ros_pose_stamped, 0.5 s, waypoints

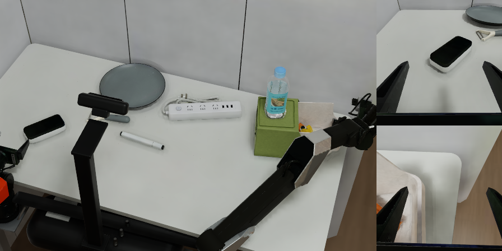R 537 -602 64, 81 22 -55, 15 -97 -17, 94. L 117 336 95, 99 4 -11, 4 -100 0, 94. Camera -853 -555 1437, 65 23 -73, 33 -94 0
right_pose: {position: {x: 0.5369, y: -0.6015, z: 0.0640}, orientation: {x: -0.879, y: -0.027, z: -0.464, w: 0.109}}
right_gripper: {position: 0.0942}
left_pose: {position: {x: 0.1173, y: 0.3360, z: 0.0954}, orientation: {x: -0.745, y: -0.014, z: -0.667, w: 0.015}}
left_gripper: {position: 0.0942}

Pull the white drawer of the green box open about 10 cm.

right_pose: {position: {x: 0.5075, y: -0.6128, z: 0.1336}, orientation: {x: -0.860, y: -0.011, z: -0.500, w: 0.104}}
